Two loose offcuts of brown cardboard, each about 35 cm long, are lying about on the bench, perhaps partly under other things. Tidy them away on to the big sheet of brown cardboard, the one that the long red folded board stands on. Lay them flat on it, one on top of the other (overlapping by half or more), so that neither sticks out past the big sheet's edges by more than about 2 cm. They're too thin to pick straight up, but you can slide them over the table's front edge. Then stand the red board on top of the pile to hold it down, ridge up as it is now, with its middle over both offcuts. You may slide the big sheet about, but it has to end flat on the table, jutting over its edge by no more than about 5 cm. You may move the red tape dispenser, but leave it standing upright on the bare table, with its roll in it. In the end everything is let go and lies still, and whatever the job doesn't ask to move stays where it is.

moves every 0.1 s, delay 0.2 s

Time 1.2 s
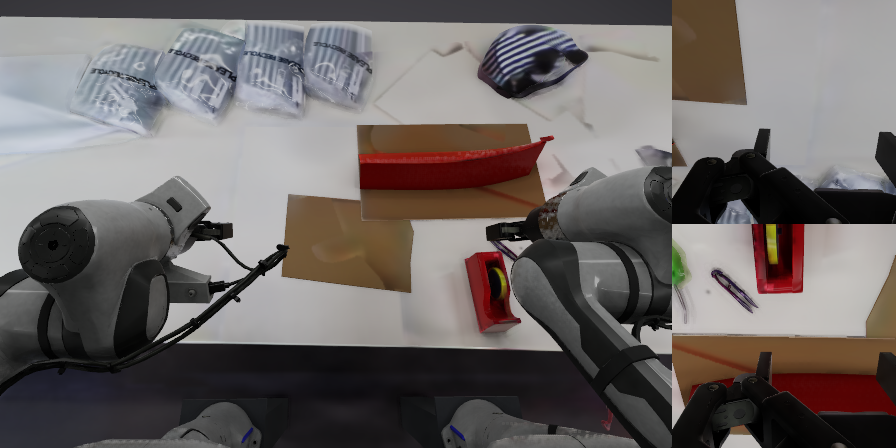C567 R590664313501598521400502498079e587563186 L440654314500591541400498503080e436569173

R484541531489501501500 L536531529497500499500
R484541531489501501500 L536531530497500498500
R484541531489501501500 L536532531496500498500
R484542531489502501500 L536532531496500498500
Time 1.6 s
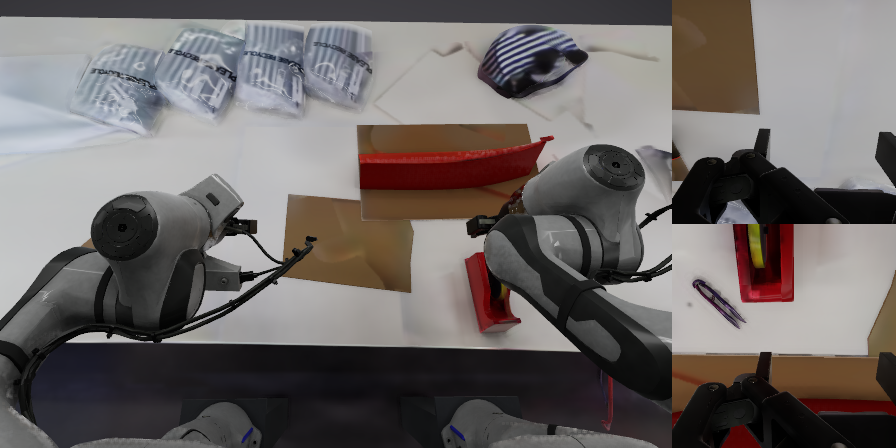C567 R587676319501599510400502498079e587559206 L448664320499592538400497504080e437563187

R484542531489502501500 L537532531497501498500
R483542531489502501500 L537533531497501498500
R483542531489502501500 L536533531497500499500
R483543531489502501500 L534533531497500499500
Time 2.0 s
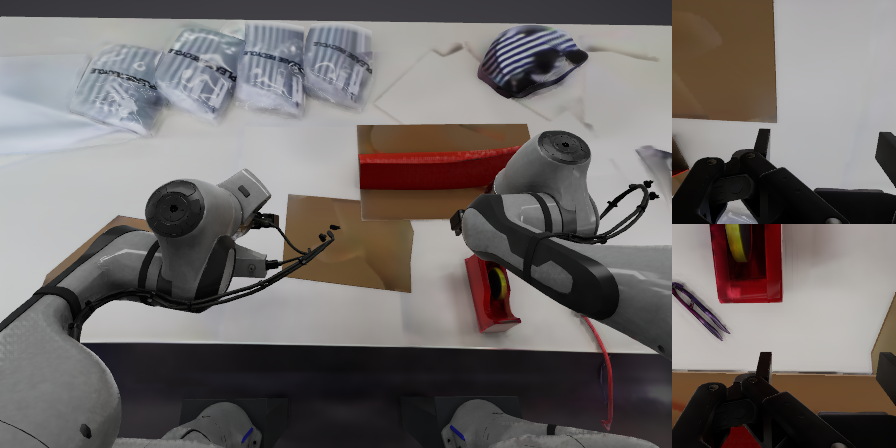C567 R583689325502600499400502497079e586559225 L457673326501594534400499506080e439559203

R483543530488502501500 L533533531497500499500
R483542528488502501500 L531533532
R484543526488502501500 L531533532498500499500
R485543525489502501500 L531533532498500499500
